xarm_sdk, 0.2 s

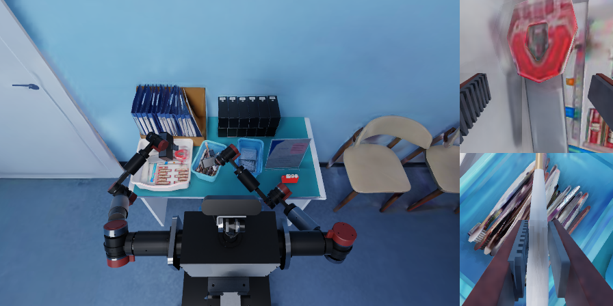R 514 88 158, 51 18 -84, 33 -94 0, 13. L 600 315 105, 30 -18 -93, -95 -4 -30, 70. Camera -188 18 1359, 53 -2 -85, -1 -100 2
right.set_servo_cartesian([514.2, 87.7, 158.4, 179.9, -32.7, 19.2])
right.set_gripper_position(160)
left.set_servo_cartesian([600.0, 315.3, 104.6, -162.2, -10.9, -91.0])
left.set_gripper_position(847)

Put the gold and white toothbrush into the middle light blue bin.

right.set_servo_cartesian([517.2, 92.1, 126.4, 179.7, -32.6, 19.6])
right.set_gripper_position(84)
left.set_servo_cartesian([606.8, 314.3, 73.7, -162.1, -10.9, -88.1])
left.set_gripper_position(850)
